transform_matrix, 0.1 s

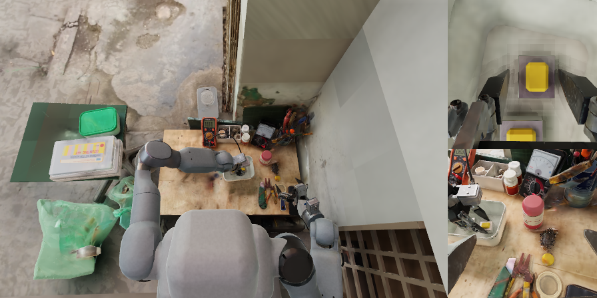R 295 -320 260, 78 25 -58, 29 -96 -2, 101. L 423 -143 25, 12 -38 -92, -96 -29 0, 48. Camera 60 -19 1337, 35 -1 -94, -2 -100 0
right matrix: 0.559 0.291 0.776 0.295 0.157 -0.957 0.245 -0.320 0.814 -0.016 -0.581 0.260; gripper: 0.101
left matrix: 0.267 -0.956 0.118 0.423 -0.876 -0.293 -0.384 -0.143 0.402 -0.001 -0.916 0.025; gripper: 0.048

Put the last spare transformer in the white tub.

left matrix: 0.266 -0.957 0.116 0.422 -0.876 -0.290 -0.386 -0.140 0.403 0.001 -0.915 0.052; gripper: 0.049
